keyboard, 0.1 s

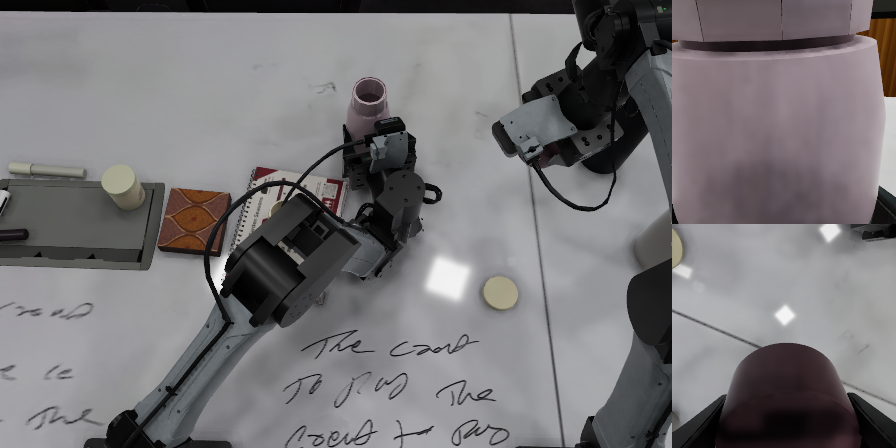R 257 681 430, -17 98 12, -47 -19 86, 56. L 39 844 559, -26 0 96, 96 2 26, 70. Camera 900, -1 91 42, 100 1 0

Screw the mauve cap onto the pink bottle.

R> r2 x40 L> x41
